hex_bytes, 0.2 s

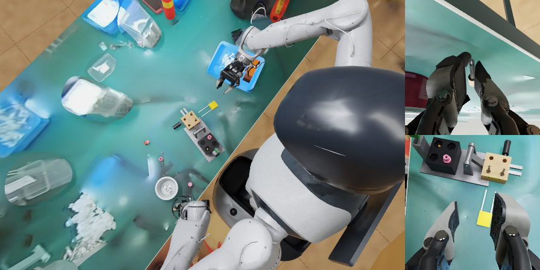R 94 938 401, -52 58 -63, -77 0 64, 35. L -101 1158 -139, -35 94 -1, 1 -1 -100, 3. Camera 1179, 1 98 20, 100 -1 0

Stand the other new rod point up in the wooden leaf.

800800800800800800B5879073067F7A6965712FFF
